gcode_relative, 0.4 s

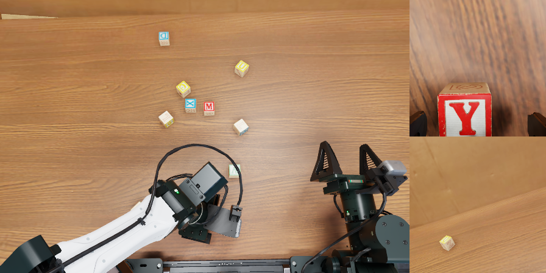R 244 -244 196, 100 3 -1, 3 -94 -33, 97. L 118 38 29, -10 -31 -94, -97 24 2, 65. Camera 68 36 788, 33 1 -94, -1 -100 -2

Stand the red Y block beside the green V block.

T2 G91 G1 X2.4 Y-6.9 Z-4.8 A-0.5 B-0.5 C0.1 S25.6
